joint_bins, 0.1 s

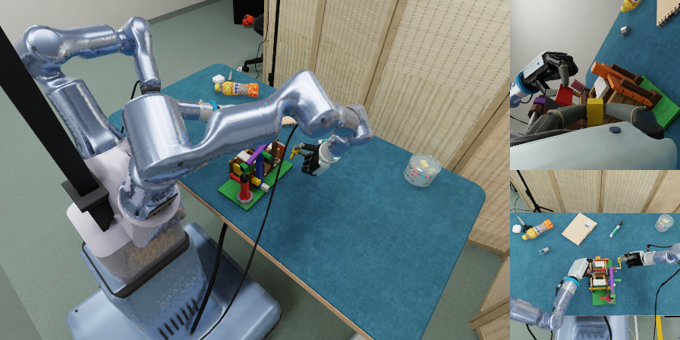R joints 70 -81 -9 -35 13 -48 32, 468 -143 127, -10 99 -11, 48 -5 -88, 16, tips -6 76 132, -4 117 138, -12 86 85, -30 85 81, -49 91 78. L joints -74 -93 -10 -109 14 78 10, 398 -15 155, 0 -77 -64, 100 5 -6, 6, tips -8 79 131, -6 112 138, 5 86 86, 23 87 81, 41 93 79. Camera -130 -521 780, 49 47 -73, 68 -73 0

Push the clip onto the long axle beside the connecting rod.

128 127 129 129 129 125 131 0 128 128 128 128 128 128 128 128 128 128 128 128 128 128 128 128 128 128 128 128 128 128 0 128 128 128 128 128 128 128 128 128 128 128 128 128 128 128
